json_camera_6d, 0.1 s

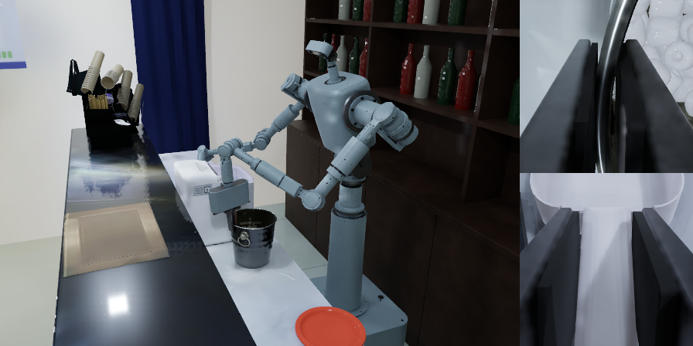R -323 110 2378, 1 79 -61, -100 0 -1, 17. L -102 206 1719, 7 92 38, 82 -27 51, 5. Camera 953, 0 -94 -34
{"right": {"position": [-0.323, 0.110, 2.378], "rotation": [0.010, -0.610, -0.792, -1.000, -0.002, -0.012], "gripper": 0.017}, "left": {"position": [-0.102, 0.206, 1.719], "rotation": [-0.570, -0.275, 0.774, 0.818, -0.270, 0.507], "gripper": 0.005}}

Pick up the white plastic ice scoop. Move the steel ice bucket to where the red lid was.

{"right": {"position": [-0.321, 0.099, 2.374], "rotation": [0.010, -0.610, -0.792, -1.000, 0.000, -0.013], "gripper": 0.000}, "left": {"position": [-0.101, 0.195, 1.704], "rotation": [-0.580, -0.276, 0.767, 0.811, -0.288, 0.510], "gripper": 0.000}}
